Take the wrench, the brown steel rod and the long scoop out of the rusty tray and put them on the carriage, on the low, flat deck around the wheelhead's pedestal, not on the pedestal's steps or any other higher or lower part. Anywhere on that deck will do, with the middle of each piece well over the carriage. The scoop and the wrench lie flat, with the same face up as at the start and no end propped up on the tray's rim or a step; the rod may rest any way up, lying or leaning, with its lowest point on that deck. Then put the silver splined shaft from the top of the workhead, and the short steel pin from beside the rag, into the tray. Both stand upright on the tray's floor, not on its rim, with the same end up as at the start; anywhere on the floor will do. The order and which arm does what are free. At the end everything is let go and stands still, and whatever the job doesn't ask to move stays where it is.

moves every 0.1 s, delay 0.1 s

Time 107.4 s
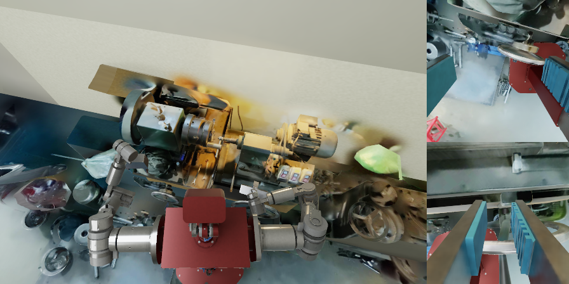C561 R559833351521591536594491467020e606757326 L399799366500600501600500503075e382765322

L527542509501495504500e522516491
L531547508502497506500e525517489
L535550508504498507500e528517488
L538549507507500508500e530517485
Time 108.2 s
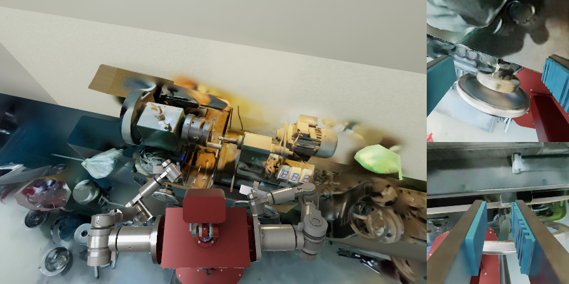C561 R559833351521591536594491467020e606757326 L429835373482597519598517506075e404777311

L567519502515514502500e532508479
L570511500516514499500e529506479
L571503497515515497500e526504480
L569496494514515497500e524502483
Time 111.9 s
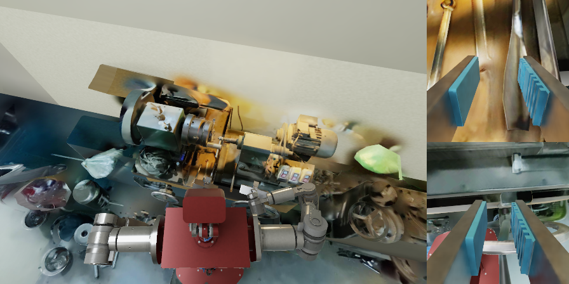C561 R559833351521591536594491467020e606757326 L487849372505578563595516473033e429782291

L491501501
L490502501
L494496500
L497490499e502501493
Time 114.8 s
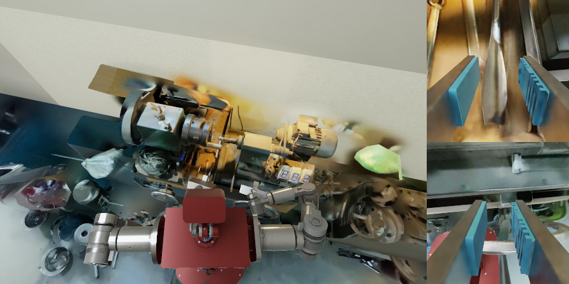C561 R559833351521591536594491467020e606757326 L488847371522580556595497468033e421785288

L499510500
L500508501
L500505501
L500503500
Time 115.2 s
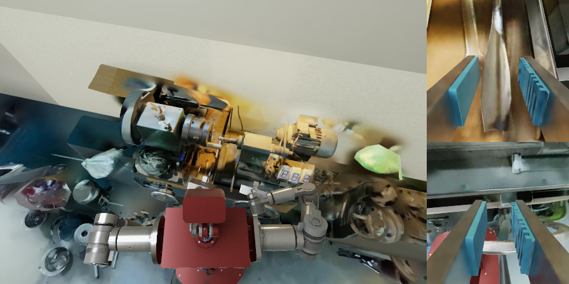C561 R559833351521591536594491467020e606757326 L488851371522580556595497468033e421785288

L500502500
L500502500500500500494
L500501500500500500494
L500501500500500500486
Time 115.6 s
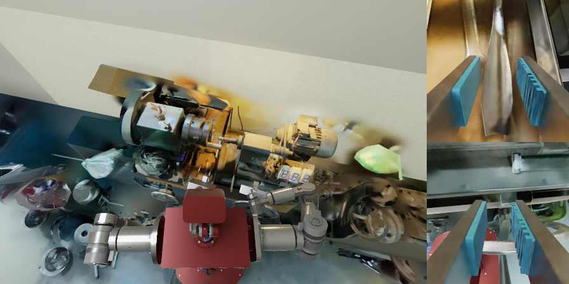C561 R559833351521591536594491467020e606757326 L488851372522579557595497468030e421785289

L500501500500500499487
L500500500500500499493
L500500500500500500493
L500500500500500500493
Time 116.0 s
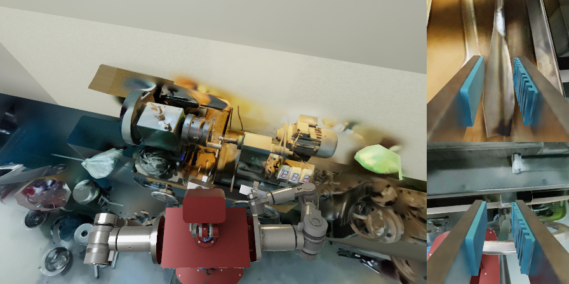C561 R559833351521591536594491467020e606757326 L488851372522579557595497468024e421785289

L500494500
L500488500
L500491500
L500492500
L499488500
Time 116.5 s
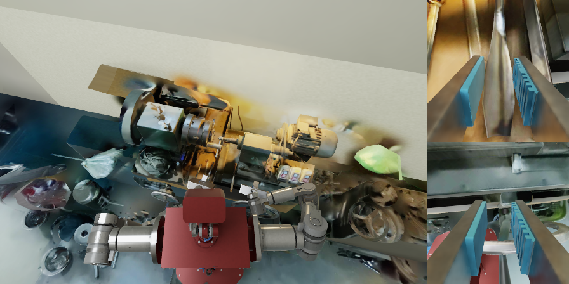C561 R559833351521591536594491467020e606757326 L488848372522579557595496468024e420785289

L500486500
L500487499
L500487500
L500487500
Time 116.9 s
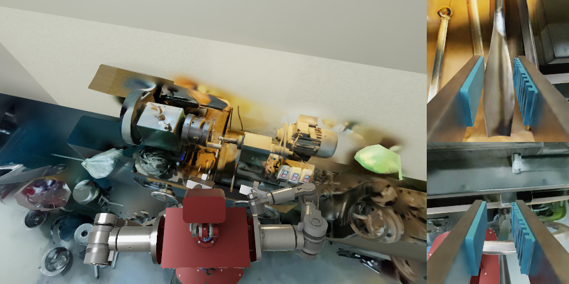C561 R559833351521591536594491467020e606757326 L487842372522579557595497468024e420785288

L500491500
L500497500
hold
hold
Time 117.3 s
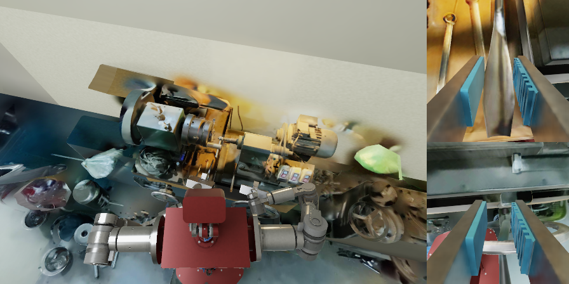C561 R559833351521591536594491467020e606757326 L487840372522579557595497468024e421785289

hold
L510500501499500498490e503498504
L533501501498501491490e507495512
L555502500497501484504e509492520
L564503498495501481500e512488525
L559502496493501482490e513486525
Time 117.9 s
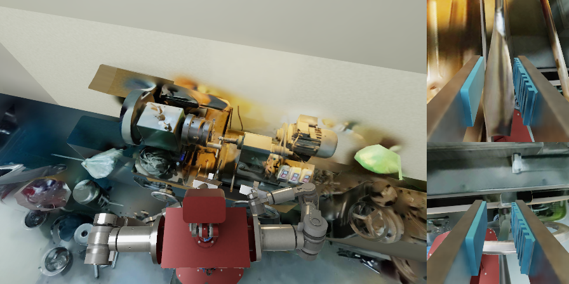C561 R559833351521591536594491467020e606757326 L504841372536577553592479468024e423782294

L545501496493500485490e511487522
L527500498495499491504e507491514
L510500500498500497500e504496506
L502500500500500500490
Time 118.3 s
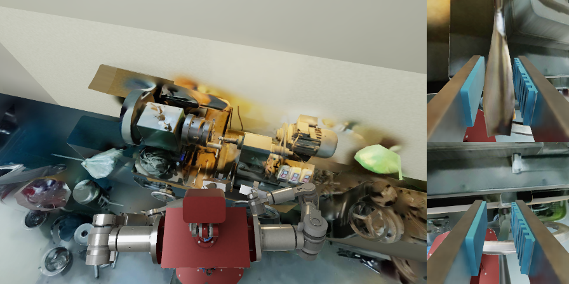C561 R559833351521591536594491467020e606757326 L520842370549573547587460471024e427778302

hold
L500500500500500500504
hold
L499500500500500500490
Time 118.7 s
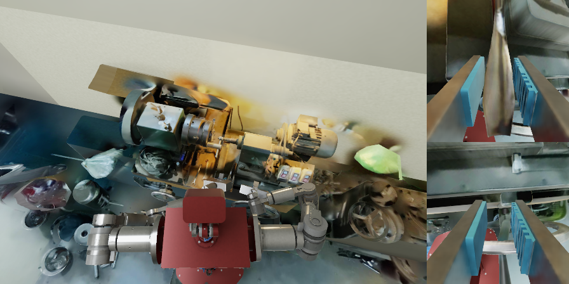C561 R559833351521591536594491467020e606757326 L521842370549573547587460471024e428777302

L501504500
L502509500500500499504
L502511500
L502511500500500500490e510500491
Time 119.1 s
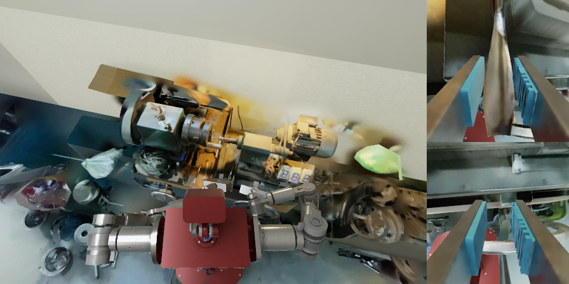C561 R559833351521591536594491467020e606757326 L521845370550573547587459471024e429777302

L502510500e508499494
L501510499500499500504
L500510500
L500509500500501500490
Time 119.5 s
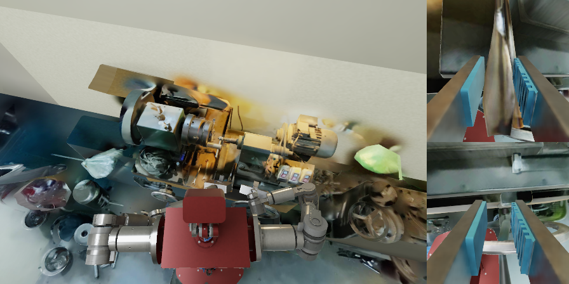C561 R559833351521591536594491467020e606757326 L522850370549573547587459472024e431777301

L500507501
L500505501500500500504
L500503500
L500502500500500500490
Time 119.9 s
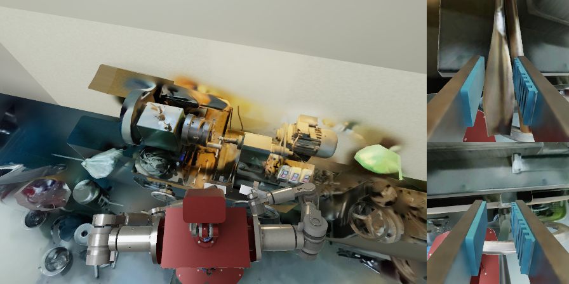C561 R559833351521591536594491467020e606757326 L522853370550573547587459471024e431776303

hold
L500500501501500500504
L500501500500500500514
L500500500500500500507
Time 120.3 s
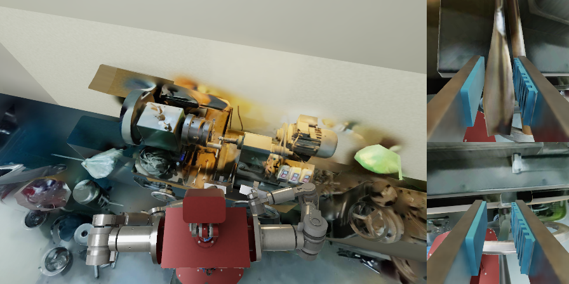C561 R559833351521591536594491467020e606757326 L522853370550573547587459471032e431775304

hold
hold
hold
hold
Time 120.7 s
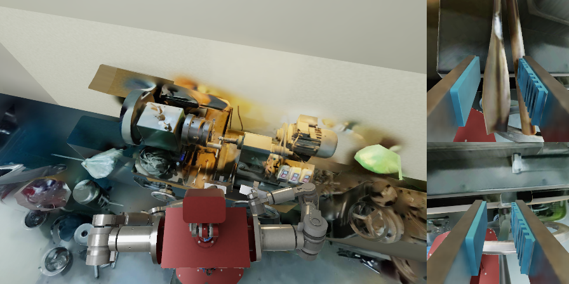C561 R559833351521591536594491467020e606757326 L522853370550573547587460471032e431775304

hold
L500494500
L500488500
L500488500
L498490500e500506488
L497488500e500507486
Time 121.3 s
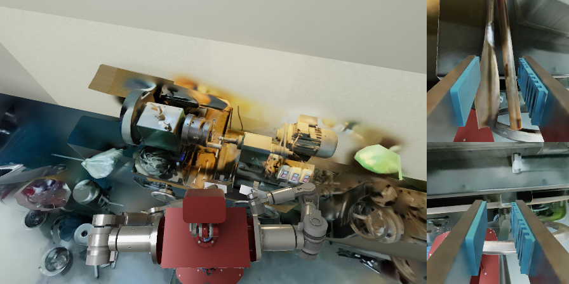C561 R559833351521591536594491467020e606757326 L522848370550573547587460471032e429776303

L496488499
L497487500
L498491501
L498491501
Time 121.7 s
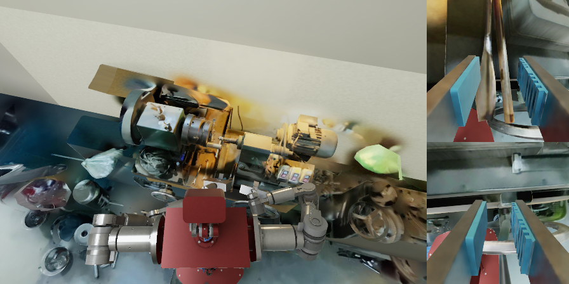C561 R559833351521591536594491467020e606757326 L521842371550573547587459471032e428778300

L496488500e500504492
L496489501e501504491
L498496500
hold
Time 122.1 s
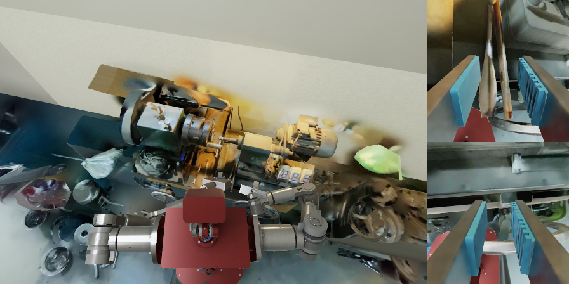C561 R559833351521591536594491467020e606757326 L519838371550573547587460471032e428779299

hold
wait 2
L489502503501500502500e493502501
L461507510503500508500e477506504
L429512516506500515500e459509507
